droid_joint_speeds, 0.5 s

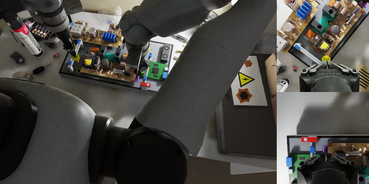R joints -132 -70 63 110 -2 10 -38, 373 -135 90, 0 1 -100, 6 100 1, 5. L joints 117 73 -57 -112 -128 40 -2, 376 117 171, 1 -1 -100, -82 -57 0, 4. Camera -36 -206 865, 39 7 -92, 17 -99 0

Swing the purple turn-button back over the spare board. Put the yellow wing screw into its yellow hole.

[0.00, 0.00, 0.00, 0.00, 0.00, 0.00, 0.00, 1.00, 0.07, 0.15, 0.16, 0.00, -0.22, -0.25, -0.06, 1.00]
